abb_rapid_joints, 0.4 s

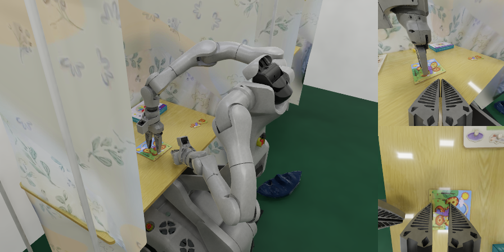R joints 12 5 -117 -70 64 -59 37, 483 74 36, 2 1 -100, 100 -1 2, 52. L joints 131 35 12 -147 -16 31 5, 367 51 49, 75 -44 -50, -51 -86 0, 4. Camera -419 1022 1061, 48 -67 -56, -81 -58 0
T_ROB_R: MoveAbsJ [11.8,5.0,-116.9,-70.0,64.0,-59.4,36.9], vmax, fine, tool0;
T_ROB_R: g_MoveTo 51.9;
T_ROB_L: MoveAbsJ [131.4,34.5,11.5,-146.5,-15.7,31.4,4.9], vmax, fine, tool0;
T_ROB_L: g_MoveTo 4.3;

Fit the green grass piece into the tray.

T_ROB_R: MoveAbsJ [6.7,7.8,-112.1,-64.5,53.7,-62.2,43.1], vmax, fine, tool0;
T_ROB_R: g_MoveTo 48.8;
T_ROB_L: g_MoveTo 4.4;
